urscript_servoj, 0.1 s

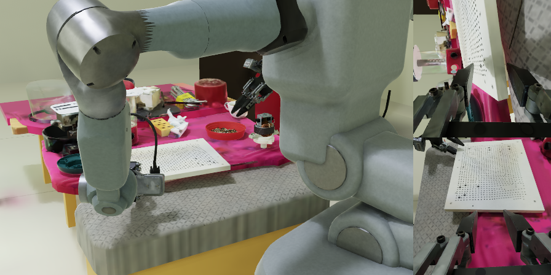R joints 18 6 -71 134 64 -26 -16, 332 -83 133, 29 68 -67, 92 -40 0, 34. L joints -4 -4 95 -105 38 -7 -36, 379 238 13, 64 -69 -34, -23 25 -94, 41. Camera -518 908 488, 66 -68 -31, -72 -70 -1
servoj([0.3079, 0.1042, -1.2406, 2.3452, 1.1139, -0.4505, -0.2725]) # right
rq_move(168) # right
servoj([-0.0629, -0.0737, 1.6586, -1.8339, 0.6546, -0.1157, -0.6223]) # left
rq_move(152) # left

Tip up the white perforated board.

servoj([-0.0636, -0.0948, 1.6557, -1.8326, 0.6409, -0.1040, -0.6120]) # left
rq_move(255) # left
